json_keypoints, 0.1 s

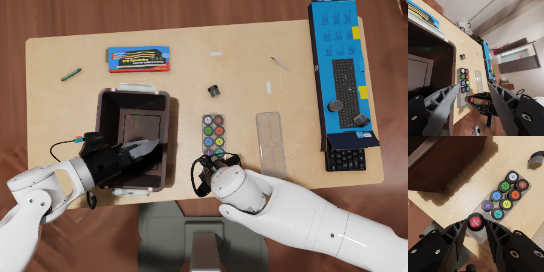R 411 -12 92, 18 22 -96, 67 -74 -4, 32. L 482 147 226, 44 -75 -50, -9 -59 80, 53. Camera 444 18 875, 9 -1 -100, 0 -100 1
{"right": {"points": [389.5, -38.4, 206.6, 393.7, 7.2, 92.6, 429.0, -31.5, 90.5]}, "left": {"points": [429.7, 236.3, 286.3, 479.1, 125.2, 255.8, 485.6, 168.2, 197.1]}}

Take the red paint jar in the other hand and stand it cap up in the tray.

{"right": {"points": [401.4, -28.7, 204.1, 409.6, -6.2, 86.1, 423.4, -20.6, 86.0]}, "left": {"points": [430.1, 235.9, 286.7, 479.1, 124.2, 256.3, 485.8, 168.1, 196.8]}}
